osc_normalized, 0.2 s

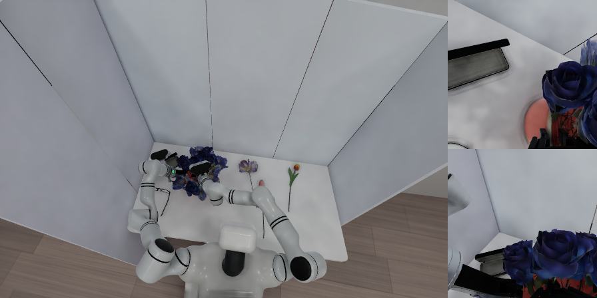R 483 196 221, 68 39 -62, 42 -90 -10, 1. L 473 270 157, 34 -31 -89, 16 -91 38, 21. Camera -92 32 1361, 53 2 -85, 5 -100 1

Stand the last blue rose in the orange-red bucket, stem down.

[0.005, -0.006, 0.001, 0.000, 0.000, 0.000, 0.03, 0.000, 0.000, 0.000, 0.000, 0.000, 0.000, 1.00]
